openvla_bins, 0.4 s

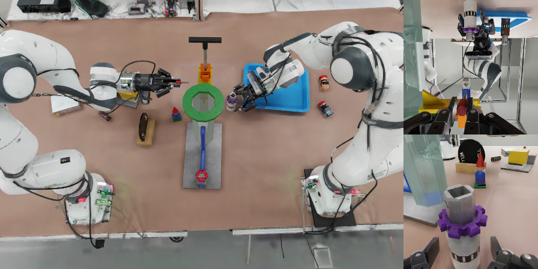R 147 -150 1214, -83 44 34, -33 -88 35, 70. L -102 -218 1036, 100 1 -2, 2 -93 37, 14. Camera 1120, -2 -37 -93

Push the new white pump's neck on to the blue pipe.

128 128 128 128 128 128 92 128 128 128 128 128 128 1
